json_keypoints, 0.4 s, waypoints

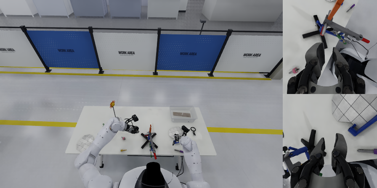R 500 -271 144, 64 20 -74, -38 -76 -53, 24. L 480 86 264, 15 -74 -66, -83 -46 33, 17. Camera -101 44 1323, 70 2 -71, 3 -100 0
{"right": {"points": [423.7, -294.7, 233.3, 508.9, -254.2, 156.0, 492.0, -287.6, 132.5]}, "left": {"points": [462.1, 173.9, 343.4, 464.7, 77.0, 270.2, 495.5, 94.2, 258.1]}}

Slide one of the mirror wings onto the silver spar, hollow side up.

{"right": {"points": [465.6, -408.2, 201.8, 533.0, -370.3, 107.3, 500.3, -391.9, 85.9]}, "left": {"points": [462.0, 174.1, 343.1, 464.9, 77.3, 270.0, 495.4, 94.3, 257.9]}}
